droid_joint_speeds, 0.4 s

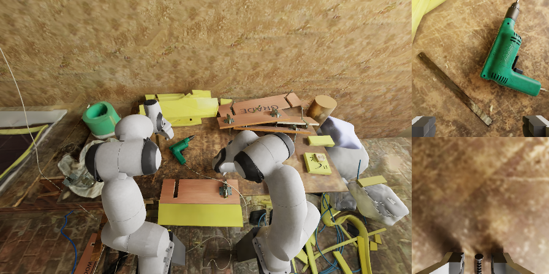R joints 38 31 -14 -137 29 165 -2, 447 -147 14, -1 0 -100, 71 -70 0, 24. L joints -14 18 15 -115 -6 133 82, 598 305 213, -1 0 -100, -55 -84 0, 76. Camera -117 35 1091, 62 -2 -79, -4 -100 -1

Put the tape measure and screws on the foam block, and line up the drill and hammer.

[0.01, 0.00, -0.01, 0.00, -0.01, 0.01, -0.01, 0.76, 0.00, 0.00, 0.00, 0.00, 0.00, 0.00, 0.00, 0.00]
